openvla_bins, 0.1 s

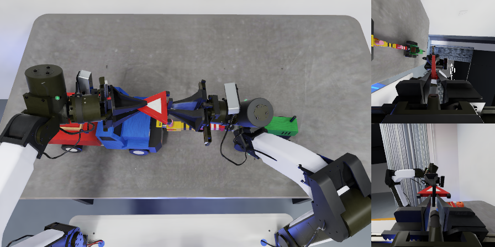R -31 -33 588, -97 -7 -23, -5 -86 51, 12. L -96 -39 570, 95 -8 30, 22 -51 -83, 10. Camera 835, 1 -41 -91

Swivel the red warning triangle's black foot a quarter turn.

128 128 128 129 128 129 0 127 127 128 128 127 127 0
